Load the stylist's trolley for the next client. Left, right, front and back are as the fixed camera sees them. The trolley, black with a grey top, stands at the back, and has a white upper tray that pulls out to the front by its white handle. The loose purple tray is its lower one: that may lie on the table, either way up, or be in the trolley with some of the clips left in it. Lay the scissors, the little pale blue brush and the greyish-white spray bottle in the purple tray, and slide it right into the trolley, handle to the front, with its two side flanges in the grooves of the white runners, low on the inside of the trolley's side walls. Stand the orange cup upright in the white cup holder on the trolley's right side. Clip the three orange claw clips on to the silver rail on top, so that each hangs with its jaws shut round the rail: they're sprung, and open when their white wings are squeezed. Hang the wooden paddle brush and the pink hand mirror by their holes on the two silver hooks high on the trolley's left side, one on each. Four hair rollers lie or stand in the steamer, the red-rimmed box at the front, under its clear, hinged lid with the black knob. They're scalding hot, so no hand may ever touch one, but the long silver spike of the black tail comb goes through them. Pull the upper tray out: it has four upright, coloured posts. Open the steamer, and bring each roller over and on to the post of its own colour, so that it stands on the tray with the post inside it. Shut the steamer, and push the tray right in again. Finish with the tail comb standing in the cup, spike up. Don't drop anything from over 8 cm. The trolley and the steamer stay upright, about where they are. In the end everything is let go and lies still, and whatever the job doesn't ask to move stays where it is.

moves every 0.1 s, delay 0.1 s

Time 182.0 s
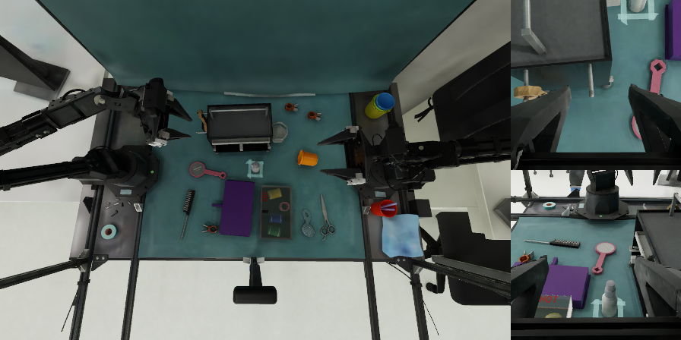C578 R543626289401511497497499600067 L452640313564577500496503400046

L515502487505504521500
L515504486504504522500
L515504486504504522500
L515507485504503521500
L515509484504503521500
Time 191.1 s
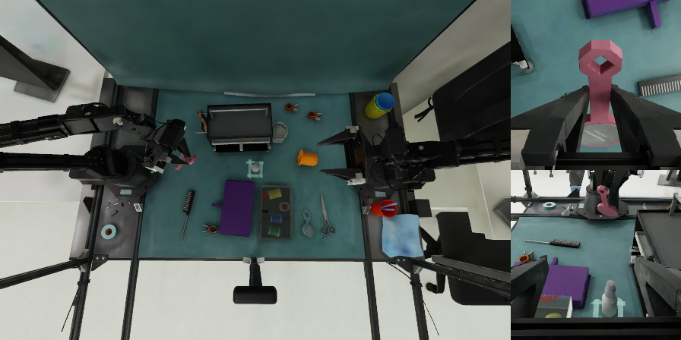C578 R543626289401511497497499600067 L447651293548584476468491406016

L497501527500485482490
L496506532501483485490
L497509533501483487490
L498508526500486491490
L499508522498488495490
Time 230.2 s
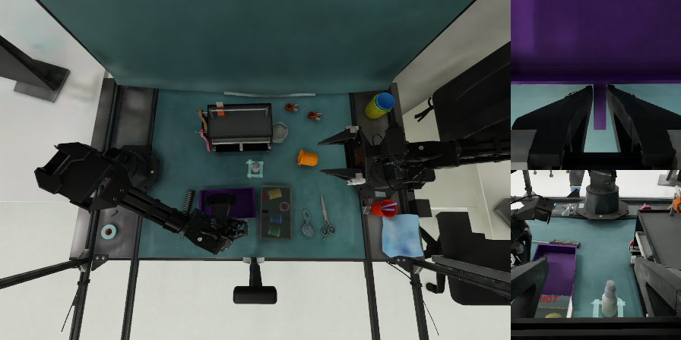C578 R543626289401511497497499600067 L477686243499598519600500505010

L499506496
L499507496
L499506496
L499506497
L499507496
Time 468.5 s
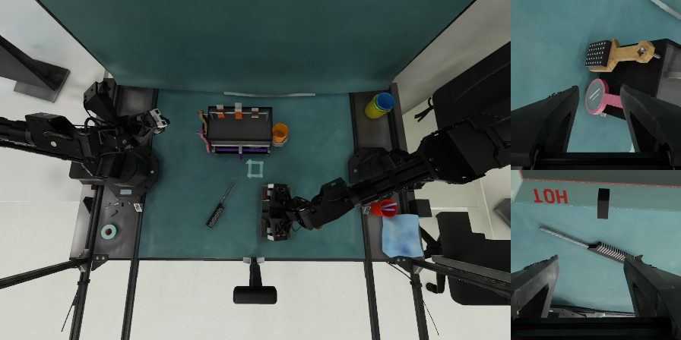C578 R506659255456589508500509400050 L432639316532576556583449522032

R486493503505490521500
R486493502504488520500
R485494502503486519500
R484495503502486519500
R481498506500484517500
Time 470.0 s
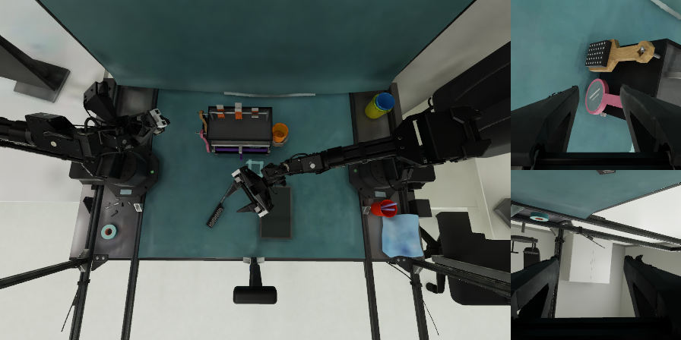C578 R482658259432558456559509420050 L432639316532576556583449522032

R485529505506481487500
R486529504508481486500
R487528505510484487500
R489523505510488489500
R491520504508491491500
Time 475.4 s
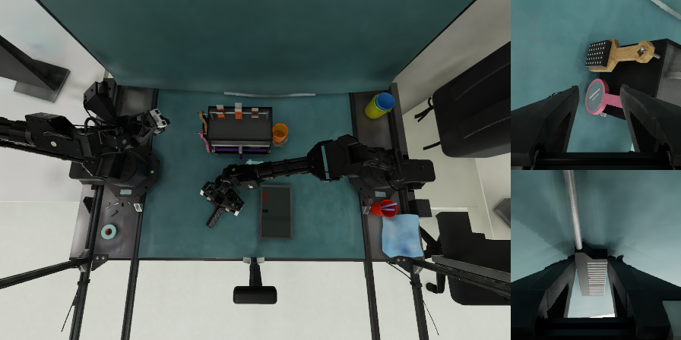C578 R467692254475586456587500450023 L432639316532576556583449522032

R501500500500500500478
R503484500
R505469501501499500490
R517453506504498501490
R526443512507496502490
R536442516511495502490
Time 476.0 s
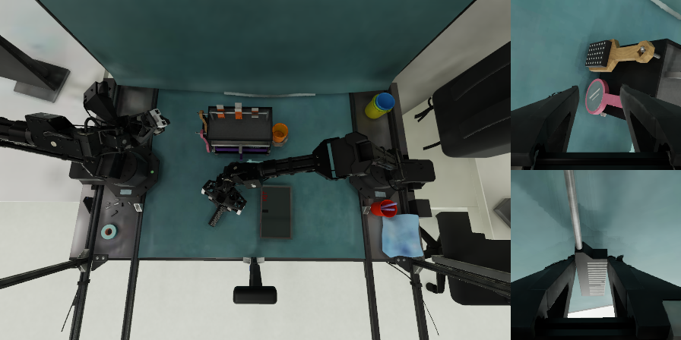C578 R471685256477588459588500452023 L432639316532576556583449522032

R542446519513494501490
R546450522515492501490
R547452523516491501490
R544457527518490501490
R543461528520490501490
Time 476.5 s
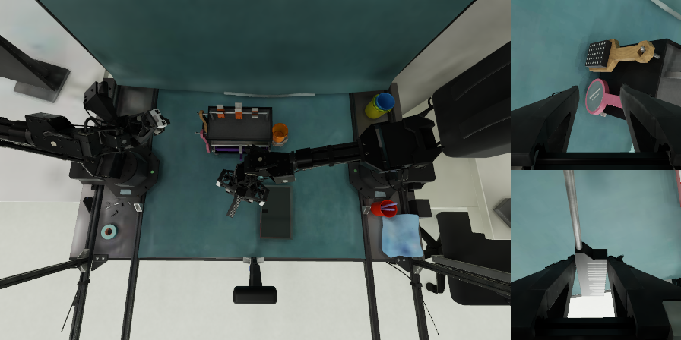C578 R489664265480595476592510462023 L432639316532576556583449522032

R537468528520489501490
R533473527520489500490
R523482519515492500490
R522485521515492500490
R524484524518490500490
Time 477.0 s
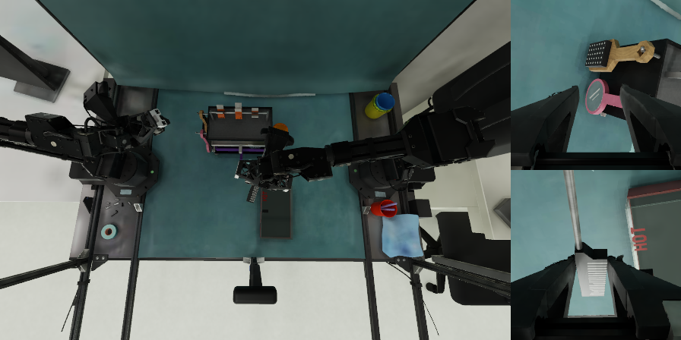C578 R503652276481598499596518478023 L432639316532576556583449522032

R517488519513493500490
R517488520514493500490
R521489525517491499490
R524485529521489499490
R525484530522489499490
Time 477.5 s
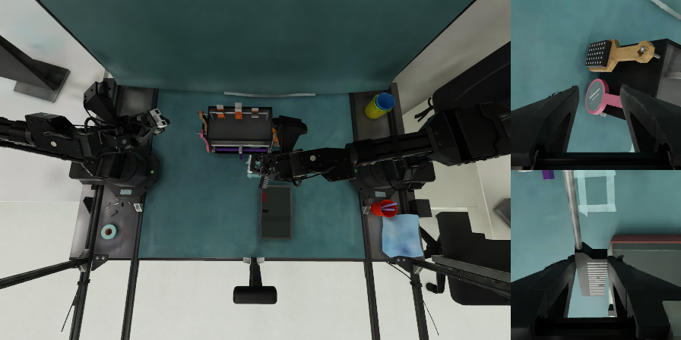C578 R512646286480596519597522494023 L432639316532576556583449522032

R525485531522489500490
R524485531522489500490
R524486532522489499490
R523486533523489499490
R522487533523489499490
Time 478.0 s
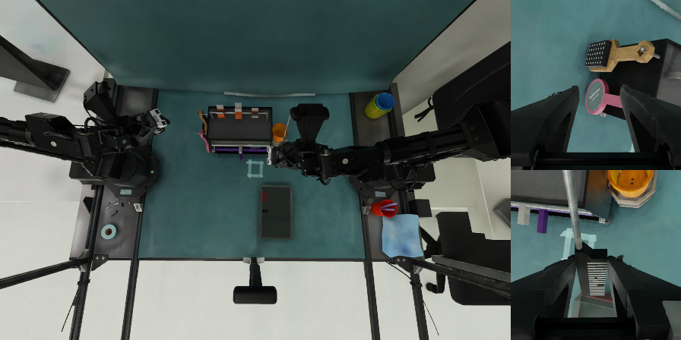C578 R523639299474586544597521515023 L432639316532576556583449522032

R520489532523489498490
R516494532523489498490
R512498533523489498490
R504507533523488498490
R497514533522489498490
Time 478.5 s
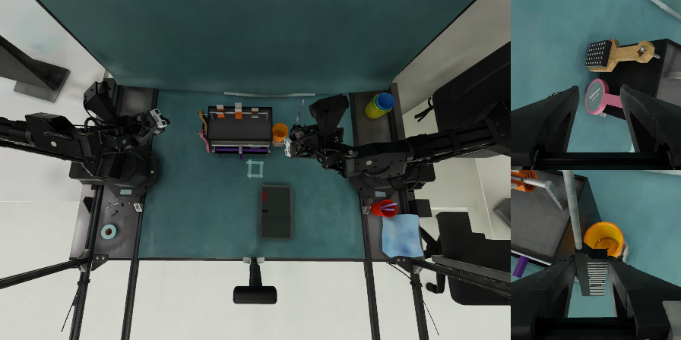C578 R530635312465569564592513536023 L432639316532576556583449522032

R496513525516493498490
R492515518511496498490
R490517514508497498490
R489520512508497497490
R491519511507498497490
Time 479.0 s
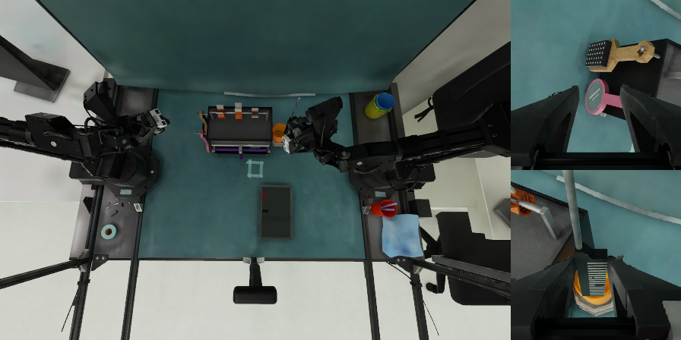C578 R528639320458556572588507546023 L432639316532576556583449522032

R492517509506498497490
R494515508505499497490
R495514508504499497490
R496513508504499497490
R496513508504499497490
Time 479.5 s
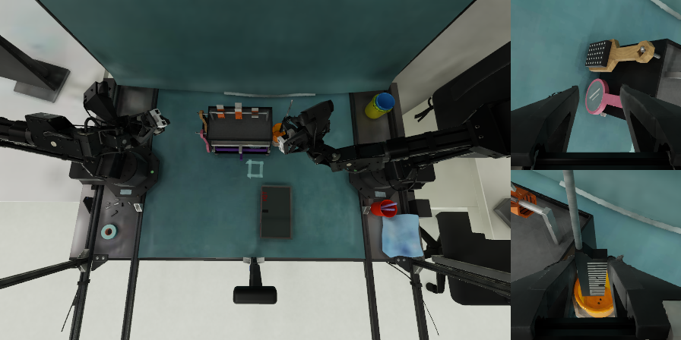C578 R525643323456552573587504549023 L432639316532576556583449522032

R496513508504499497490
R497511506504499497490
R498509504503500497490
R499507503502500497490
R500507504502500497490
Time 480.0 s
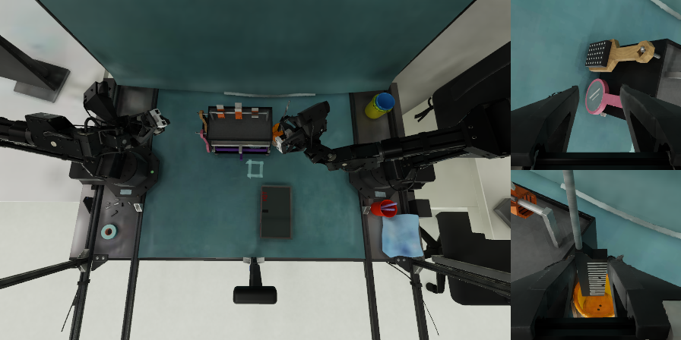C578 R524645324455550574586503550023 L432639316532576556583449522032

R500506504502501498490
R500506504502501498490
R501505503
R501503502
R500502501
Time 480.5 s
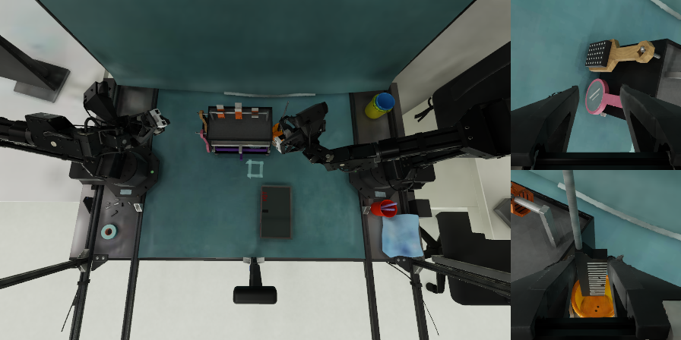C578 R524646325457550575587501550023 L432639316532576556583449522032

hold
hold
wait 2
R500509500
R500518501
R500523500
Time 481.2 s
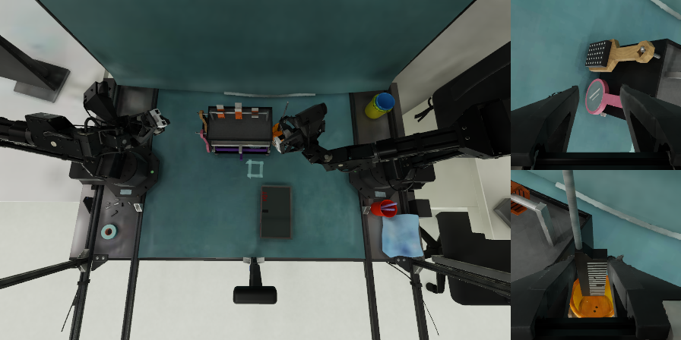C578 R524648325457550575587501549023 L432639316532576556583449522032

R501525500
R500516500
R500515500
R500515500
R501516500
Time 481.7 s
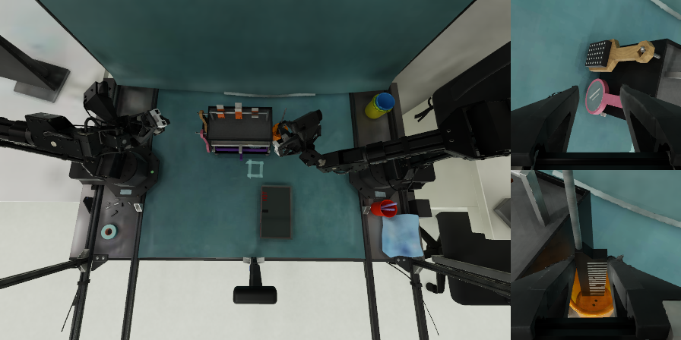C578 R524656325457550575587501549023 L432639316532576556583449522032

R500510499
R500507499
R501508500
R501509499
R501510500
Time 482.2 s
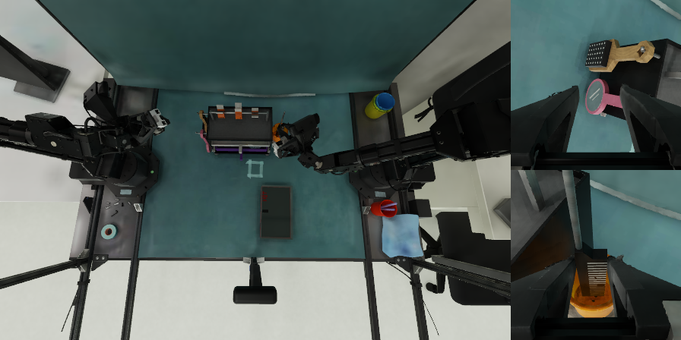C578 R524661325457550575587501549023 L432639316532576556583449522032

R501509500
R501508500
R500505499
R501503499
hold
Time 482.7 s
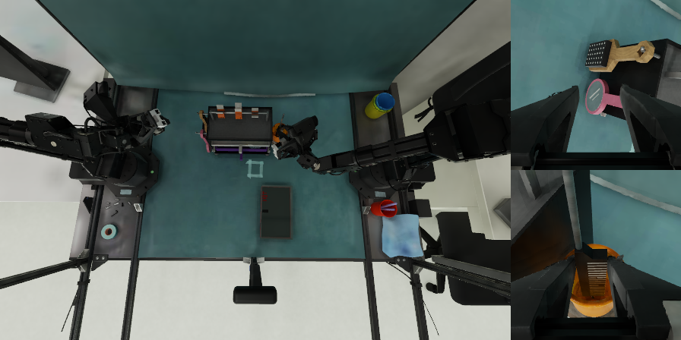C578 R523664325457550575587501549023 L432639316532576556583449522032

hold
hold
R501501500499500500518
R501500500499500500518
R501500500500500500515
hold
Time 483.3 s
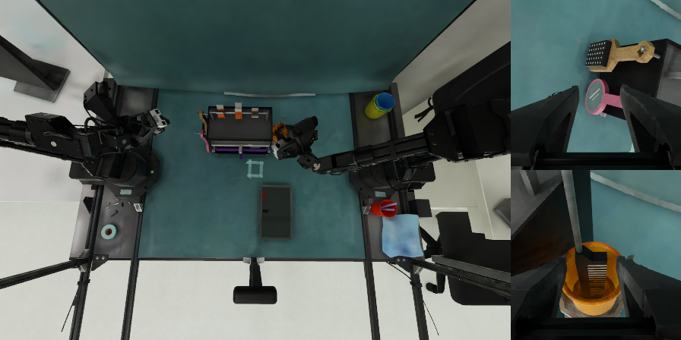C578 R524664325457550575587500550039 L432639316532576556583449522032

hold
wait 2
R507492489
R513484478
R511483474
R514482472
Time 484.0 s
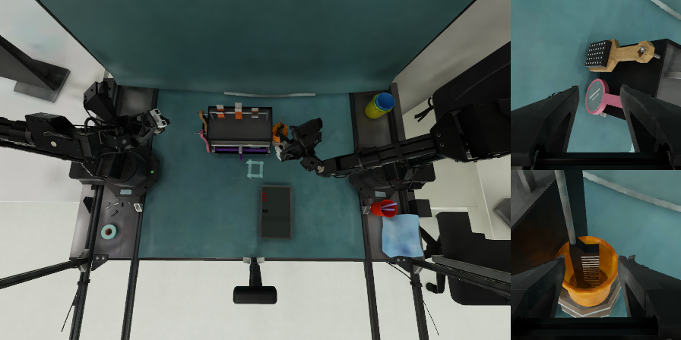C578 R527661322458550576588500548040 L432639316532576556583449522032

R520481473
R521481473
R524481474
R527481476
R528482477
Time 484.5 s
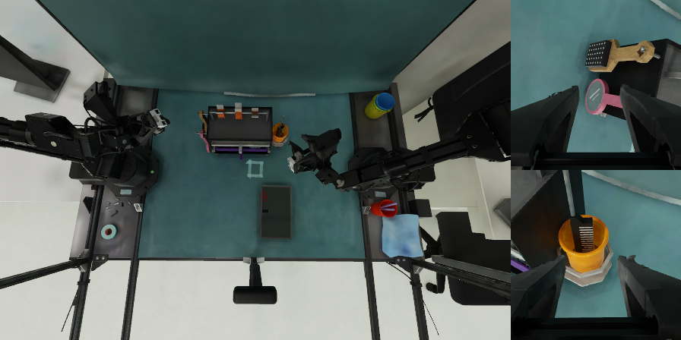C578 R536653311458550576587501548040 L432639316532576556583449522032

R522487482
R518490485
R516491487
R515491487
R512493488
